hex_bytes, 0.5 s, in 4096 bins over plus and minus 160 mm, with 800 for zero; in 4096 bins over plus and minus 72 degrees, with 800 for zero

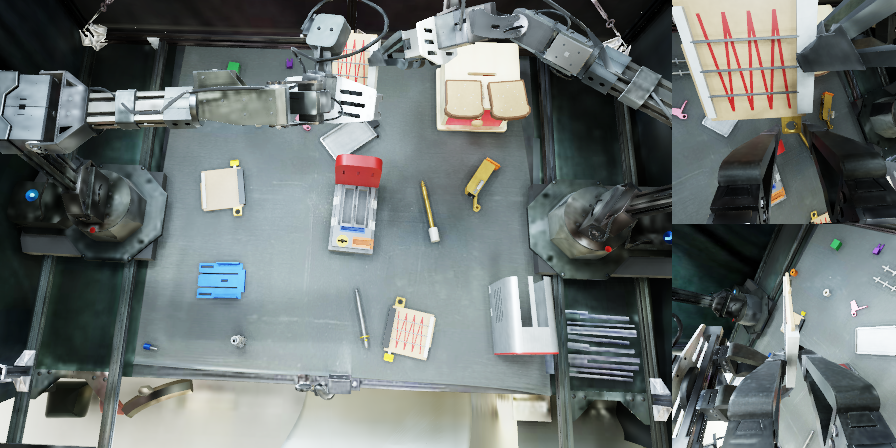R 58 706 456, -85 52 12, 51 73 45, 9. L 37 743 404, 51 73 45, 86 -38 -35, 18. Camera 1035, -1 97 26, 100 1 0

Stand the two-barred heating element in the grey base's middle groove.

8057FF8048027FB7FCFFF7D78077B17FF7F580C78A
